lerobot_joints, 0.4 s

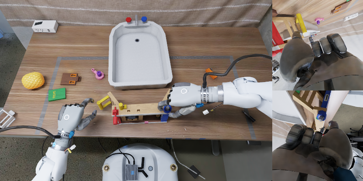R joints -28 -68 -36 -101 -18 57 20, 402 -106 178, -2 31 -95, -49 -83 -26, 30, tips -50 -142 233, -47 -179 233, -20 -142 134, 1 -143 131, 21 -149 123. L joints 92 20 -9 -121 64 -14 12, 452 205 120, 61 -27 -74, 79 21 58, 32, tips -67 145 219, -65 186 220, -32 149 122, -11 150 120, 9 156 112. Camera 158 9 845, 46 1 -89, -1 -100 -1
{"right_j1.pos": -27.7, "right_j2.pos": -67.9, "right_j3.pos": -35.9, "right_j4.pos": -100.9, "right_j5.pos": -17.5, "right_j6.pos": 56.9, "right_j7.pos": 20.4, "right_grip.pos": 31, "right_thumb_x.pos": -49.8, "right_thumb_y.pos": -142.0, "right_thumb_z.pos": 233.5, "right_index_x.pos": -46.5, "right_index_y.pos": -178.8, "right_index_z.pos": 233.3, "right_middle_x.pos": -19.9, "right_middle_y.pos": -142.2, "right_middle_z.pos": 134.3, "right_ring_x.pos": 1.1, "right_ring_y.pos": -143.1, "right_ring_z.pos": 130.9, "right_little_x.pos": 20.8, "right_little_y.pos": -148.5, "right_little_z.pos": 123.4, "left_j1.pos": 91.9, "left_j2.pos": 19.6, "left_j3.pos": -9.5, "left_j4.pos": -120.6, "left_j5.pos": 63.8, "left_j6.pos": -13.9, "left_j7.pos": 12.0, "left_grip.pos": 34, "left_thumb_x.pos": -66.6, "left_thumb_y.pos": 144.6, "left_thumb_z.pos": 219.3, "left_index_x.pos": -65.5, "left_index_y.pos": 186.0, "left_index_z.pos": 219.9, "left_middle_x.pos": -31.7, "left_middle_y.pos": 149.1, "left_middle_z.pos": 122.3, "left_ring_x.pos": -10.6, "left_ring_y.pos": 150.5, "left_ring_z.pos": 119.6, "left_little_x.pos": 9.0, "left_little_y.pos": 156.4, "left_little_z.pos": 112.4}

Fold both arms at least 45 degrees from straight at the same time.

{"right_j1.pos": -49.9, "right_j2.pos": -76.5, "right_j3.pos": -11.7, "right_j4.pos": -109.9, "right_j5.pos": -44.8, "right_j6.pos": 58.2, "right_j7.pos": -5.3, "right_grip.pos": 34, "right_thumb_x.pos": -49.6, "right_thumb_y.pos": -142.4, "right_thumb_z.pos": 233.4, "right_index_x.pos": -46.3, "right_index_y.pos": -178.2, "right_index_z.pos": 233.1, "right_middle_x.pos": -19.9, "right_middle_y.pos": -142.2, "right_middle_z.pos": 134.2, "right_ring_x.pos": 1.1, "right_ring_y.pos": -143.1, "right_ring_z.pos": 130.9, "right_little_x.pos": 20.8, "right_little_y.pos": -148.5, "right_little_z.pos": 123.4, "left_j1.pos": 91.5, "left_j2.pos": 26.0, "left_j3.pos": -9.9, "left_j4.pos": -118.4, "left_j5.pos": 75.8, "left_j6.pos": -16.5, "left_j7.pos": 21.0, "left_grip.pos": 36, "left_thumb_x.pos": -66.4, "left_thumb_y.pos": 145.0, "left_thumb_z.pos": 219.2, "left_index_x.pos": -65.3, "left_index_y.pos": 185.4, "left_index_z.pos": 219.8, "left_middle_x.pos": -31.7, "left_middle_y.pos": 149.1, "left_middle_z.pos": 122.3, "left_ring_x.pos": -10.6, "left_ring_y.pos": 150.5, "left_ring_z.pos": 119.6, "left_little_x.pos": 9.0, "left_little_y.pos": 156.4, "left_little_z.pos": 112.4}
